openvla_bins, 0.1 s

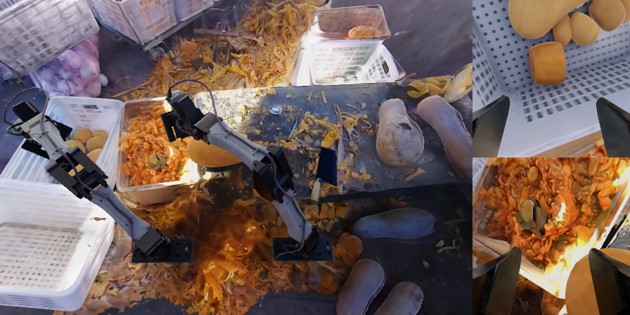R -224 -101 935, -59 -17 79, 77 -40 49, 66. L -700 -43 985, -53 18 83, 31 -87 39, 87. Camera 1193, 0 -49 -87

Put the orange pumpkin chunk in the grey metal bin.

138 123 128 126 132 134 197 128 128 128 128 128 128 255
